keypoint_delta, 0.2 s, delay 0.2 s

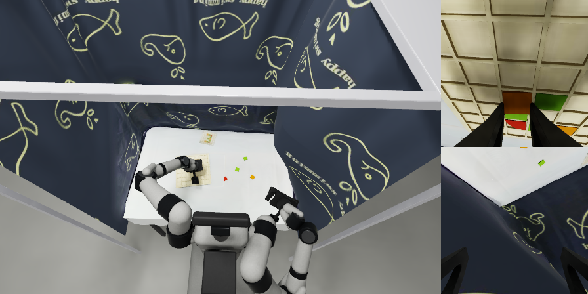R 262 1018 377, 4 66 75, -87 -35 35, 89. L -160 1316 660, 9 95 31, -99 12 -8, 24. Camera 1337, -1 85 53, 100 1 0

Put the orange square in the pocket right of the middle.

R500500500496498502504502498 L499500498506499501495501500
